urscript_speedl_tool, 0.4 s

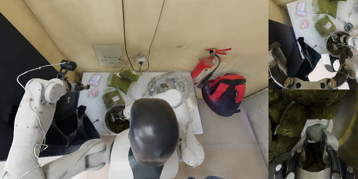R -74 1146 261, -29 96 5, -15 -9 98, 29. L -301 675 333, 12 84 53, 97 0 -23, 120. Camera 1183, 1 91 41, 100 -2 0

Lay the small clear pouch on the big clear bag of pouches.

speedl(in_tool([0.004, 0.003, 0.006, 0.00, 0.02, -0.07]), a=5) # right
rq_move(126) # right
speedl(in_tool([0.000, 0.000, 0.000, 0.00, 0.00, 0.00]), a=5) # left
rq_move(0) # left
